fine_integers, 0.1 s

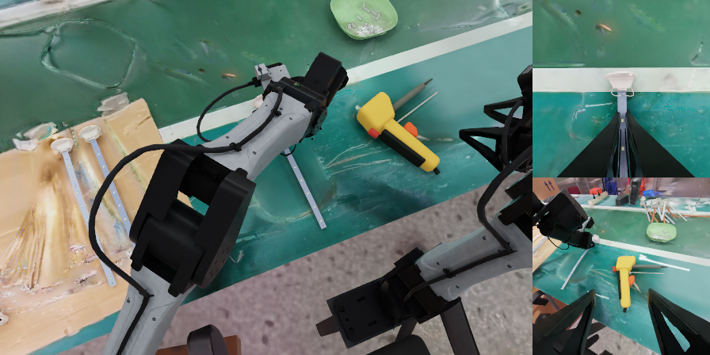R 184 -428 177, 77 36 -53, 38 -92 -8, 70. L 391 -167 22, 56 3 -83, 2 -100 -2, 9. Camera 5 19 695, 37 -18 -91, -37 -93 3
18388,-42759,17741,-25112,-4354,-13553,7031,39118,-16721,2164,-29820,-262,-9105,861

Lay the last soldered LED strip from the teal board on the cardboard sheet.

18389,-42763,17728,-25112,-4333,-13554,7056,39141,-16658,3650,-29829,-272,-9131,0
